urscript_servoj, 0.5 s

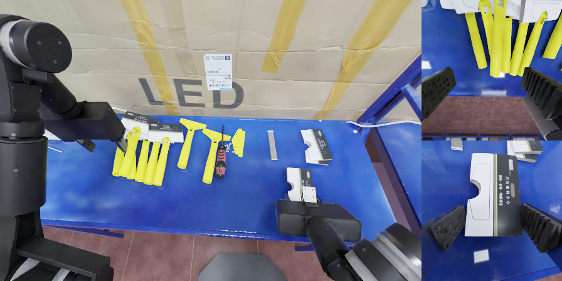R joints 115 -99 -136 -91 -22 98 44, 382 -82 35, 56 -20 -80, -10 -98 17, 66. L joints -111 -91 102 -110 -5 130 -15, 479 427 140, -1 -2 -100, 0 -100 2, 80. Camera 252 139 559, 51 5 -86, 3 -100 -3
servoj([1.9987, -1.7211, -2.3810, -1.5941, -0.3754, 1.7185, 0.7688]) # right
rq_move(45) # right
servoj([-1.9338, -1.5931, 1.7830, -1.9135, -0.0919, 2.2735, -0.2639]) # left
rq_move(0) # left

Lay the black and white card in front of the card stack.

servoj([1.9973, -1.7098, -2.3917, -1.5784, -0.3719, 1.6904, 0.7869]) # right
rq_move(1) # right
